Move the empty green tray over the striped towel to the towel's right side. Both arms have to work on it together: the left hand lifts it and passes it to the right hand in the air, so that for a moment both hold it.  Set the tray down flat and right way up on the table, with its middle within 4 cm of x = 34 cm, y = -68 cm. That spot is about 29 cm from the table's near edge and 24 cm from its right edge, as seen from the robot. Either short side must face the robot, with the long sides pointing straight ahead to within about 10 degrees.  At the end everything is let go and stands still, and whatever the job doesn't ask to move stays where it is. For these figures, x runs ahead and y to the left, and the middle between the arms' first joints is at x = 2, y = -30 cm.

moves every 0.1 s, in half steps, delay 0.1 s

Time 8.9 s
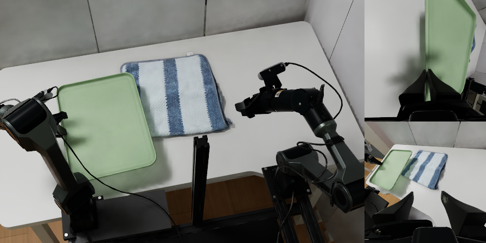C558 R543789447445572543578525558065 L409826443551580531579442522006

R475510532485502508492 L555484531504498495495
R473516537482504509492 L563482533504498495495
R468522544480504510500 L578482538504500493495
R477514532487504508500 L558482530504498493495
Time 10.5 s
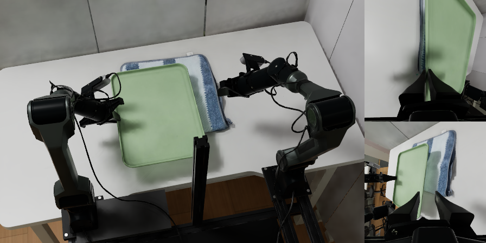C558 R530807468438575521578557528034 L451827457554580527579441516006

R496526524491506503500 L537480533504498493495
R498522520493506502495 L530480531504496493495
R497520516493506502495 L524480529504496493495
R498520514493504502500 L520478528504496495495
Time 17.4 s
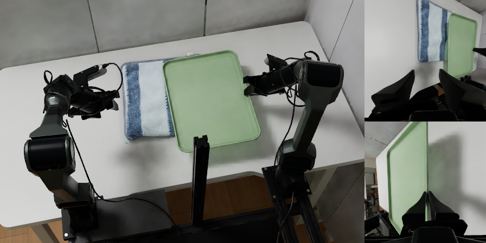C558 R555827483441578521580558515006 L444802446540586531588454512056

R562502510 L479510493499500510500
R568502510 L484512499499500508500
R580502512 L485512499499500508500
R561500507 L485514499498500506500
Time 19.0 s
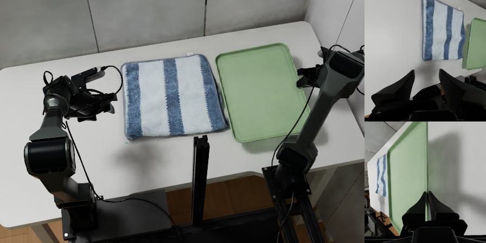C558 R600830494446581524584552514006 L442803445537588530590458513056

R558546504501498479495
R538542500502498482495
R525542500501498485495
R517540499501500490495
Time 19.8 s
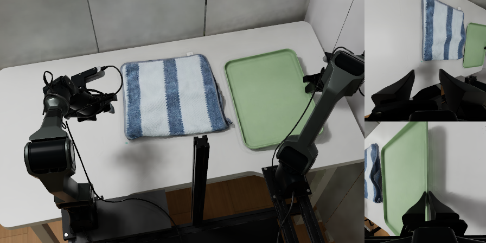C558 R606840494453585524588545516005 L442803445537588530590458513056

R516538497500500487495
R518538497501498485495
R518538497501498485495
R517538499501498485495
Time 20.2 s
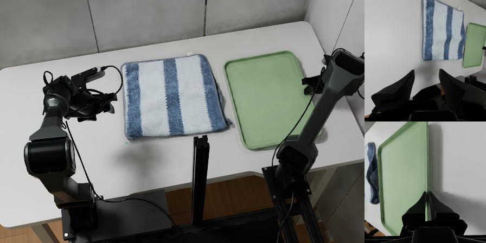C558 R606843494454585524589543515006 L442803445537588530590458513056

R517532499502498488494
R515526499501498490494
R516520497501498490494
R516518497501498490494
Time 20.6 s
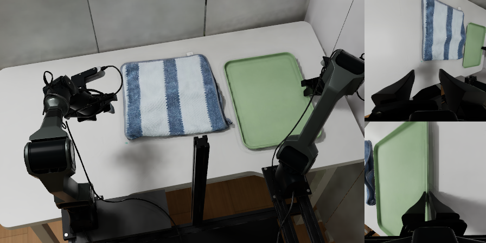C558 R606845494455586524589543516006 L442803445537588530590458513056

R516518497501498490494
R516518497499498489494
R515516499501498490494
R513512498501500492494
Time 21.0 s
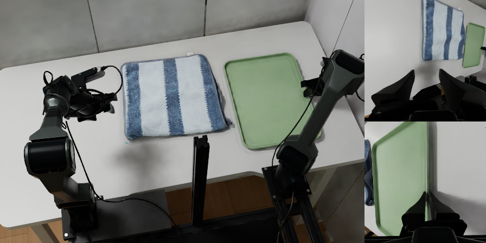C558 R606846494455586524589542516006 L442803445537588530590458513056

R513506500500500494494
R508502501
R506500500
R504498501
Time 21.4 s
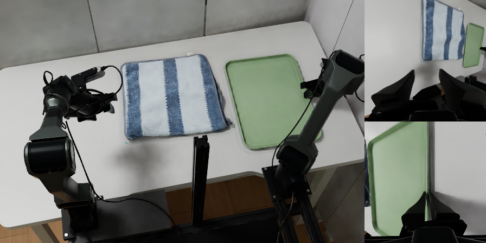C558 R607847494457587524590540516007 L442803445537588530590458513056

hold
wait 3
R502496501500500500514
R502494501500500500508
R500484500500500500518
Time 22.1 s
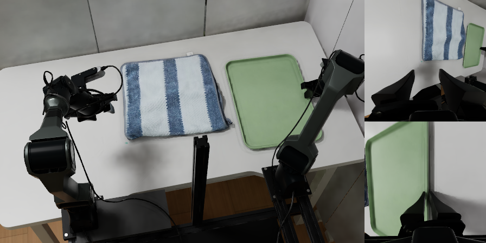C558 R608847494459588524591537516013 L442803445537588530590458513056

R492474497501502504512
R489448494500502506515
R485428489499502508510
R478408470501504504515
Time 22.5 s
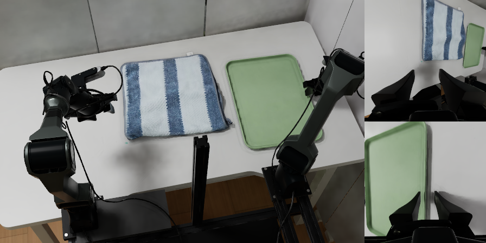C558 R610843495463589526593533519033 L442803445537588530590458513056

R473396453504502501511
R467398434509502497513
R462404424512502496509
R464420429510500495510
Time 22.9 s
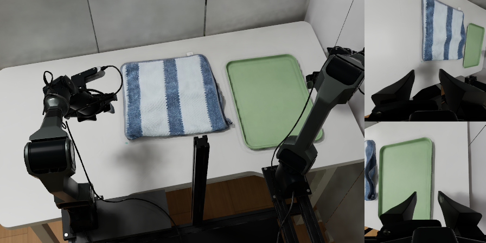C558 R609824488471590533595523520054 L442803445537588530590458513056

R468434439509500497506
R471462459
R473484474499500508500
R476498484496500511500
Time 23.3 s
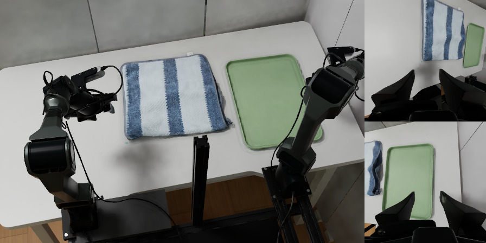C558 R608816482477589539596516522059 L442803445537588530590458513056

R475502486494500511500
R477502486494500513500
R475502486496500513500
R480500489496502511500
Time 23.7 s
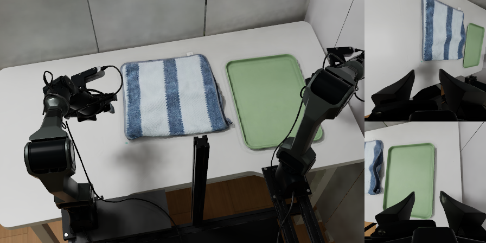C558 R606816481474589537596518523059 L442803445537588530590458513056

R487500494497502508500
R494498500
R497498503
hold
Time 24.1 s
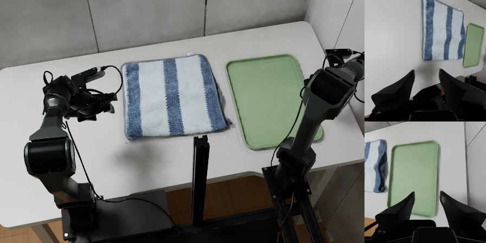C558 R605816480472589536595521522059 L442803445537588530590458513056

hold
hold
hold
hold
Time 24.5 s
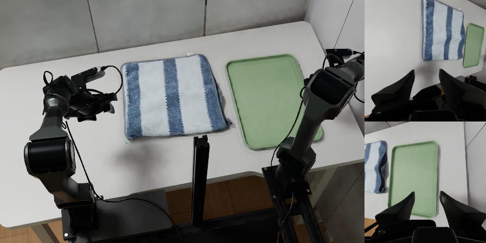C558 R605816480472589536595521522059 L442803445537588530590458513056

hold
hold
hold
hold
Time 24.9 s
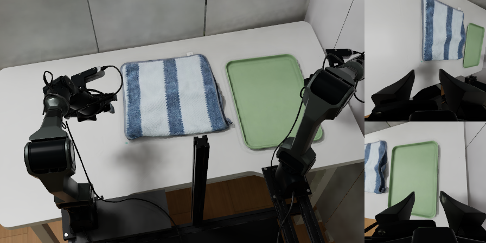C558 R605816480472589536595521522059 L442803445537588530590458513056

hold
hold
hold
hold
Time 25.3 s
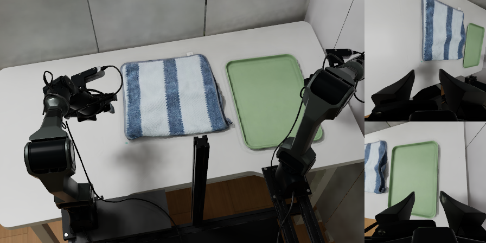C558 R605816480472589536595521522059 L442803445537588530590458513056

hold
hold
hold
hold
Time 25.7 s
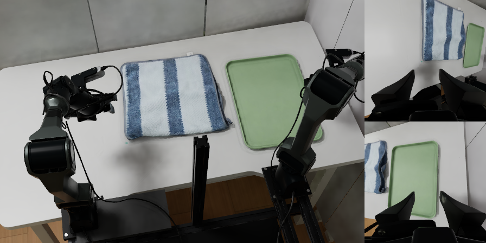C558 R605816480472589536595521522059 L442803445537588530590458513056

done
